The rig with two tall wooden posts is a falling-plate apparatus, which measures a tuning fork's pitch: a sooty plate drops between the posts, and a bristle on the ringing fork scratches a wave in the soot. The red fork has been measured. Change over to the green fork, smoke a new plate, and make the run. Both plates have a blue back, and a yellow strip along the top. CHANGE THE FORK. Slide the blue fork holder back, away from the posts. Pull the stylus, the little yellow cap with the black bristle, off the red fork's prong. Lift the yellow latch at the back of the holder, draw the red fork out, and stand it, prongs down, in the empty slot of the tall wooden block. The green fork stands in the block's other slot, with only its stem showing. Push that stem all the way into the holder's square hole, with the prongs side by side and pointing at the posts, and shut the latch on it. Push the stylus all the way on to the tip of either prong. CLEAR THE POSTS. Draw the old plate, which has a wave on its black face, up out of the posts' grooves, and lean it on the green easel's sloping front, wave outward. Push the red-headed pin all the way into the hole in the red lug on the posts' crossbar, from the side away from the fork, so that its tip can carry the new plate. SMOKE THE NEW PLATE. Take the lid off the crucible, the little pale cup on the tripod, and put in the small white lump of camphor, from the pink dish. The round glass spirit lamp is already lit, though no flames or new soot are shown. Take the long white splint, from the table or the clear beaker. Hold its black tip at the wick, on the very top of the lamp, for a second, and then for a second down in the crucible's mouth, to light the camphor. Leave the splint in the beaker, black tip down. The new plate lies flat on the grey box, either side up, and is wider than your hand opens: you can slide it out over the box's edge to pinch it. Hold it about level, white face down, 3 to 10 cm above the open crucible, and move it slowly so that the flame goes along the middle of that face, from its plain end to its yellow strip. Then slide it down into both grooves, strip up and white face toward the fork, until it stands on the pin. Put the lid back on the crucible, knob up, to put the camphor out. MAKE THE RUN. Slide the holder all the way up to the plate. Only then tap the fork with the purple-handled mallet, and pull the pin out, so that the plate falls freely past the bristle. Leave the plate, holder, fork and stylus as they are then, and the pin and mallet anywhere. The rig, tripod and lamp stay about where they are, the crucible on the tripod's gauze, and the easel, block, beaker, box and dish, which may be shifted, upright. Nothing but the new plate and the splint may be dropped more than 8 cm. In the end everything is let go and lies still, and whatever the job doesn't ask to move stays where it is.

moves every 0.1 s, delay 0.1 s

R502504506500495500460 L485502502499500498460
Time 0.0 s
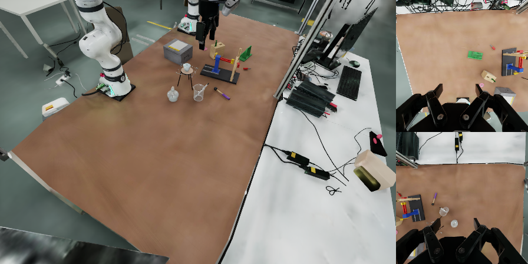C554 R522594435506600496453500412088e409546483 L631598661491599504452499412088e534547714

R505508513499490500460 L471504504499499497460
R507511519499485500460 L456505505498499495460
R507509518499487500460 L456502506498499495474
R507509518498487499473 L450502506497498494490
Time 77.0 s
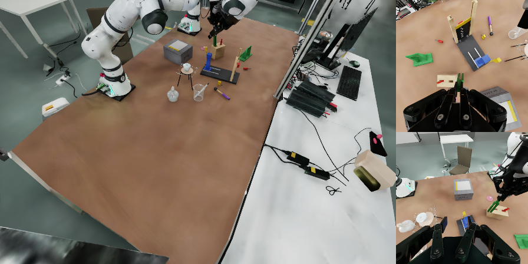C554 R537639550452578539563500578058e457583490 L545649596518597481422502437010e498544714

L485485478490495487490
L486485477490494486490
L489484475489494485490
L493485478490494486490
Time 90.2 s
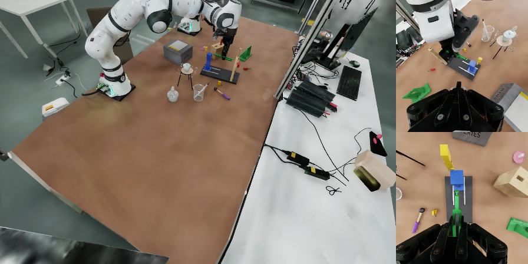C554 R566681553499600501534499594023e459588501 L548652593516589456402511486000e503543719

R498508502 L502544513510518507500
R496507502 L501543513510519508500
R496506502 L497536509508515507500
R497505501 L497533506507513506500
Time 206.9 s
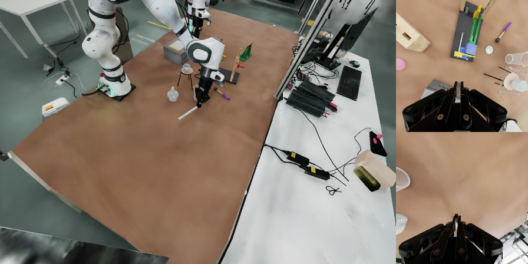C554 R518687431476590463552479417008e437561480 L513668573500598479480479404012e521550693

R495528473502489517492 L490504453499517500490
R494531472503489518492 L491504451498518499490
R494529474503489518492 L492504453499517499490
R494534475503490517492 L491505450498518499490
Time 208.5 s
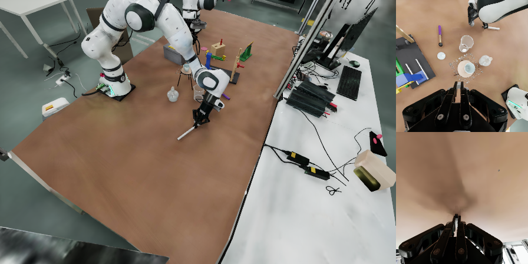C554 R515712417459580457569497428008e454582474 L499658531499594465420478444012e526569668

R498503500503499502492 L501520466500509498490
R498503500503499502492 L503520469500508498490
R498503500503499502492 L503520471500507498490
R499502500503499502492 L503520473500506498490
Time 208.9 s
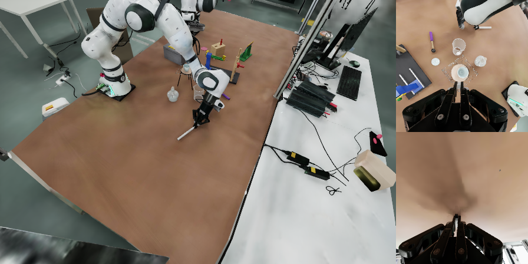C554 R514712417459580457569498428008e454582474 L498658526498593463416479451012e525573664

R499502501503500501492 L504521475501505498490
R500501502 L504521477501505499490
R499500503 L505521478501504499490
R499499504 L505521478501504499490
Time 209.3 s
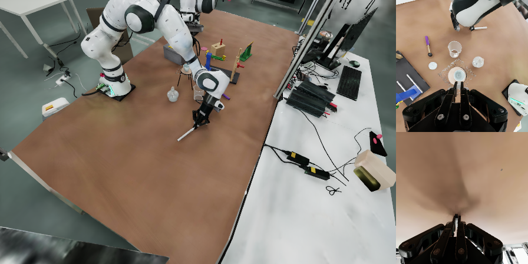C554 R515713416458581459570499429008e454582473 L496658522498593462413480455012e524576662

R499499504 L506522480501504499490
R499499503 L506522483
R499500502 L507522485
L508522488
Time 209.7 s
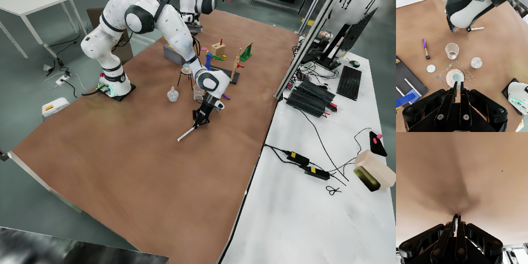C554 R515713417458581459570500428008e454582473 L496658520498592461411480459012e524578660

L508522489
L508522489
L508522490
L507520489
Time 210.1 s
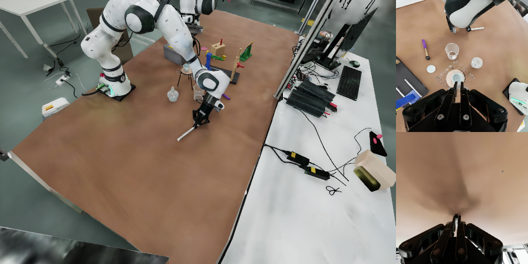C554 R514713417458581460569500428008e454582473 L497659520498593462411482459012e524580659

L505515490
L504509492
L502502495
L501497499
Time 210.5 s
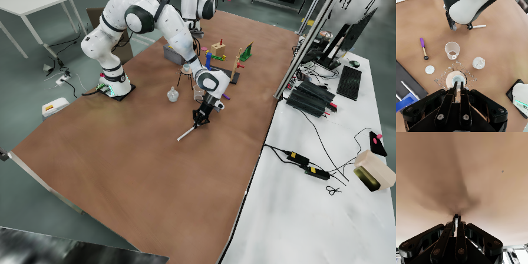C554 R514713418458581460569500428008e454582473 L498664517497593463411481459012e524583657

L500495501
L499495503
L499497504
L500498504
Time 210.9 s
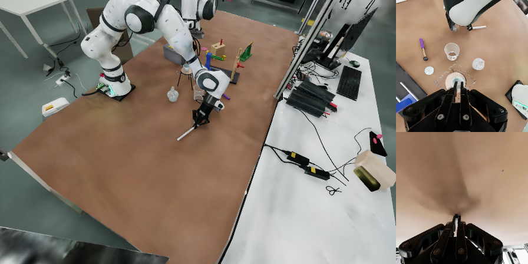C554 R514713417458581460569500428008e454582473 L498664516497593463411481459012e524584656

L501498504
L501498504
L501498504
L501499504
L501500504
L500501504
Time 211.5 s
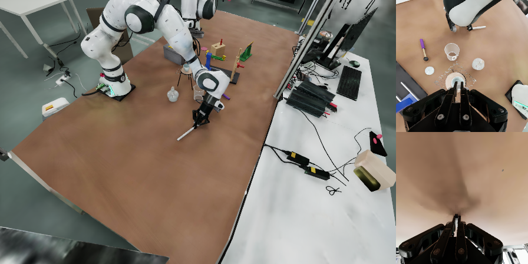C554 R514713417458581460569500428008e454582473 L498663516497593463411481459012e524584657

L501501504
L501501503
L502501502
hold
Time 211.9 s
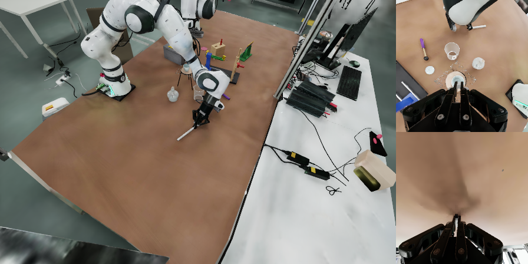C554 R514713417458581460569500428008e454582473 L498663517498593463411482459012e524583657

hold
hold
L498499498
L498499498
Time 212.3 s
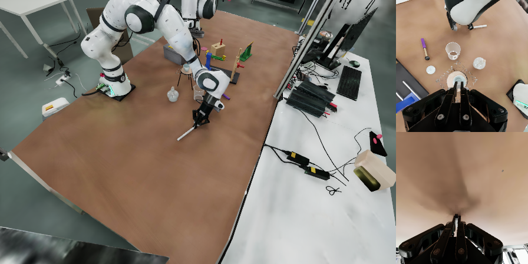C554 R514713417458581459569500428008e454582473 L498663518498593463411482459012e524583657

L498499498
L498500499
L498500499
hold
hold
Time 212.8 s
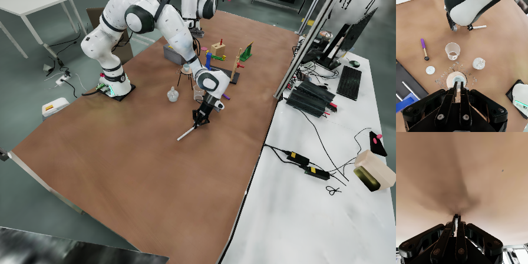C554 R514713417458581459569500428008e454582473 L498663517498593463411481459012e524583657

R500499500500500500526 L499506499
R500499500500500500526 L499512499
R500499500500500500526 L500516498
R500499500500500500516 L501519497
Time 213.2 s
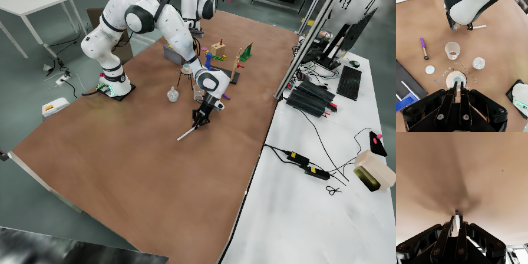C554 R514713417458581459569500428033e454582473 L498665518497593463411481458012e524583657

R505488505 L502518496
R509477509501500499500 L502516495
R505469505506500494500 L501514494
R497466499510500490500 L501513493
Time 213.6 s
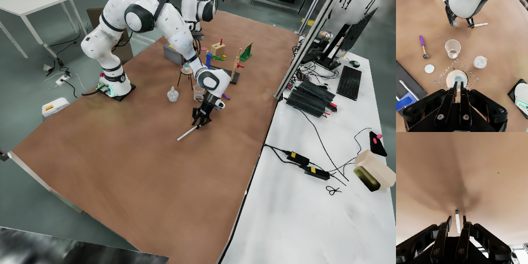C554 R517708419460583461570500428034e451578472 L498668519497593464411481458012e525583657

R486470490515500485500 L501510493
R477477485518500482500 L501509493
R471484483520500480500 L501507493499500499514
R470488485520500479500 L501507493499500499512
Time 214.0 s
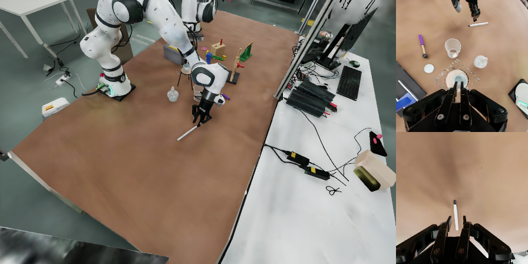C554 R514701414473593474569500428034e443570469 L498669519497593464411481458012e525584657

R472491489519500479500 L501507493499500499512
R474492491518500480500 L501506493
R477493492518500480500 L500492499
R479494491518499480500 L500476505
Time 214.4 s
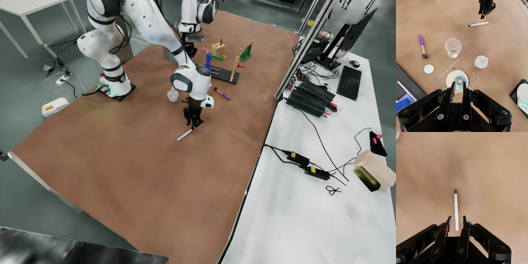C554 R506699407496600498569501428034e429562460 L498670518497593463411481459024e525584657

R480495490518499480500 L501466514500501499526
R480496488517500480500 L501459524501502498526
R483497488515500482500 L501470540505506497525
R486497489513500484500 L501484556508510495512
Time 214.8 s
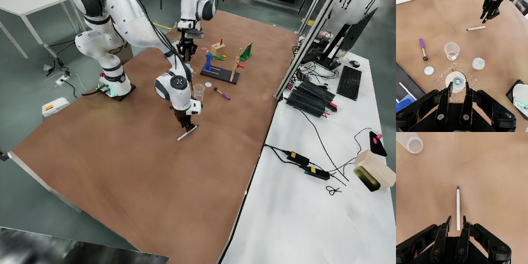C554 R499698402515598516569501428034e420560453 L497662520498592462410482461050e525580660

R490498492512500485500 L501497564510512494500
R492500494512500486500 L500504568511514494500
R493502495513500487500 L500507570511515494500
R493504493513500487500 L500506571511516494500
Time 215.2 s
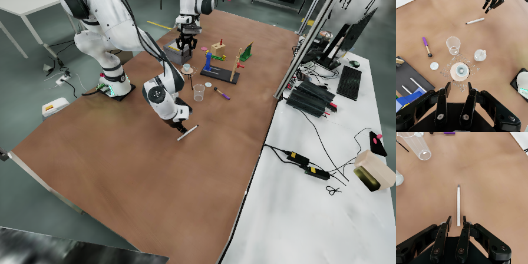C554 R495697399527593525569500428034e413560448 L496663531500595468405489469050e526573665

R494507491514499486500 L500505571511516494500
R496508489514499485500 L501504571511516494500
R498508486515500485500 L501503571511515494500
R500510485515500485500 L501504571511515494500
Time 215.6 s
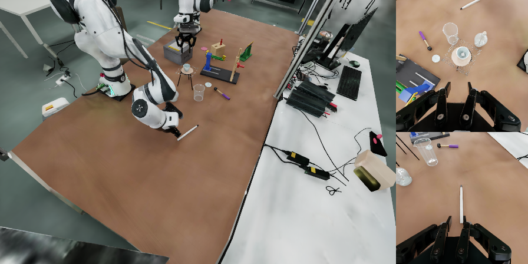C554 R489699397538585537569500428034e408563441 L495666546500597475402496483050e527566672

R500512484515500484500 L502504572511515495500
R501514484515500484500 L502504571511516495500
R505510488511501487500 L503504571511516495500
R509506491507501491500 L504504571511515495500
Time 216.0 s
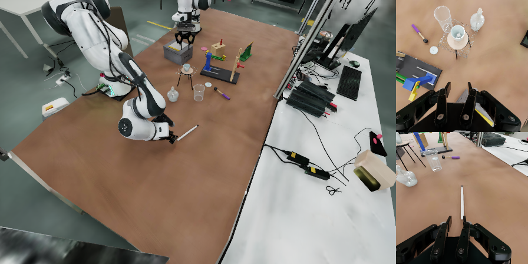C554 R485703394547575547570501428034e403569434 L493669561501598483400501498050e527560678

R512500495504501494500 L503505570511515495500
R514496498502500496500 L504505570511515495500
R513494499502500497500 L504505570511515495500
R510494498502500497500 L505505569511515495500
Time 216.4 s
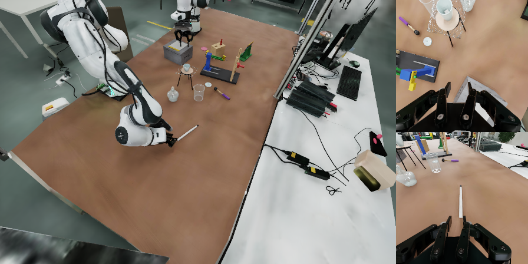C554 R487704393550572548570500428034e402573430 L492672576502600491401503513050e525555685

R506497498 L506505569511515495500
R503500497 L506505569511515495500
R500502498 L507505569511515495500
R500503499 L507506568510515495500
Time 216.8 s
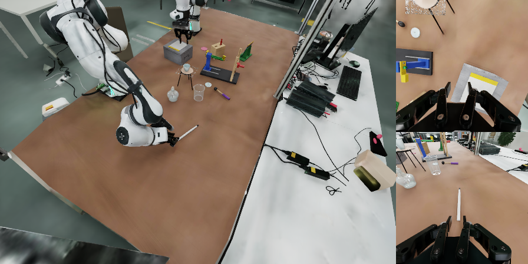C554 R488703392551570549569499428034e401573429 L490674591503600499404503528050e521551692

L508506568510515495500
L509506565510514495500
L512504552508511495500
L513503546507509495500
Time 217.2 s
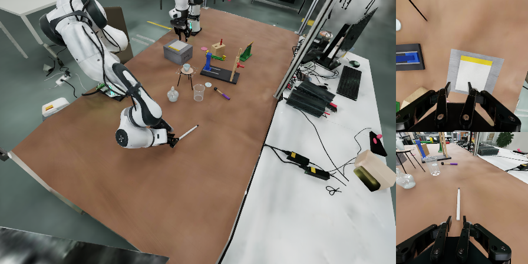C554 R489704392552570550569500428034e400574428 L489676606504600507409501542050e515547699

L512503541506508496500
R498499500 L510503538506507497500
R498499501 L510503536505506497500
R498499501 L511502532505505497500
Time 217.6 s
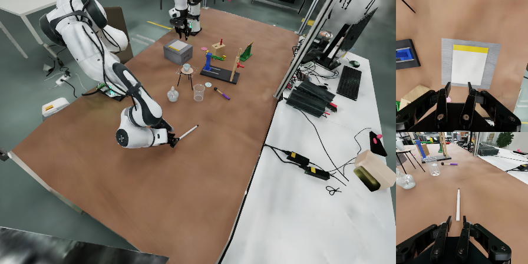C554 R489703392552570550569500428034e401574428 L489678614506599510413500549050e509545703

R498499501 L511501529504504497500
R498499501 L510501527504504497500
R498499501 L509501526504504497500
R498499501 L509501525504504497500
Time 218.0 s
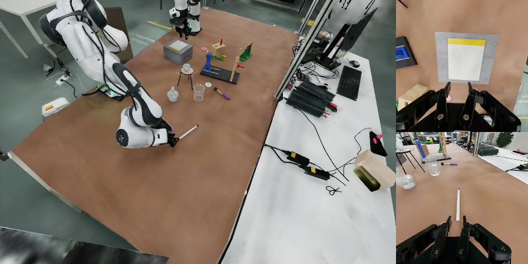C554 R489703392552570550569500428034e401574428 L489678617507599512414500552050e506545706

R498499501 L508500525504503498500
R498500501 L508500522504502498500
R498500501 L508499519503502497500
R498500501 L507499517502501497500
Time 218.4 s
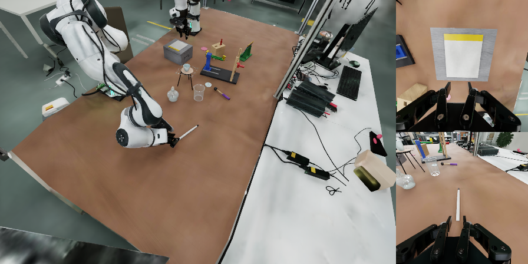C554 R489703392552570549569500428034e401574429 L489679619507599513415499553050e504545707

R497501501 L507499516502501498500
R497501501 L507499516502501498500
R497501501 L506499516502501498500
R498501501 L507498513502500497500
